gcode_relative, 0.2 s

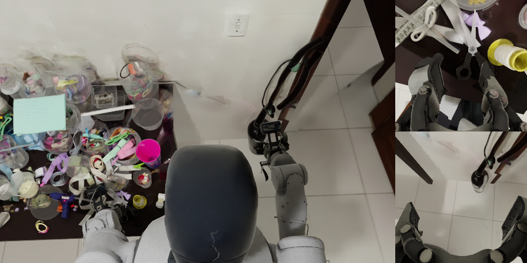R 461 -236 195, 80 14 -58, 18 -98 0, 121. L 202 344 80, 41 11 -90, 39 -92 7, 46. Camera -29 -1 1345, 41 2 -91, 2 -100 -2

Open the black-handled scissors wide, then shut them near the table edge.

T2 G91 G1 X-6.9 Y-15.9 Z-11.0 A-1.0 B4.4 C6.0 S34.4
